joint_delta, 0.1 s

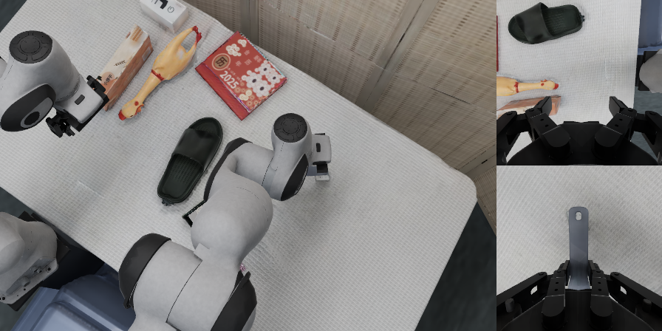R joints 9 21 -2 -122 -9 147 20, 585 -185 97, 7 -9 -99, -76 -65 0, 26. L joints 1 -40 -1 -154 0 114 45, 330 251 300, -1 2 -100, -100 0 1, 85. Camera 211 -320 1425, 22 17 -96, 62 -78 0

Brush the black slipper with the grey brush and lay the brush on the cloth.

R510501499478494524515474
